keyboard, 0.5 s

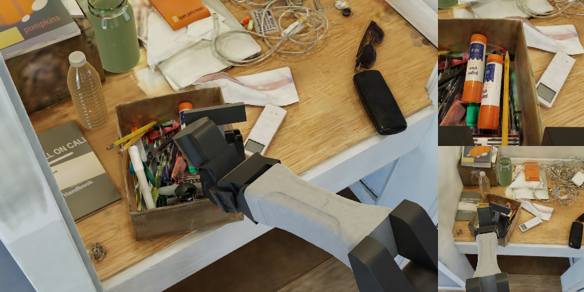R 10 859 516, -3 67 74, 99 -8 12, 20. Camera 940, 0 83 56, 100 0 0

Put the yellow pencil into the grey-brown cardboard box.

> d7 r69 s38 k3 q5 j1 z31
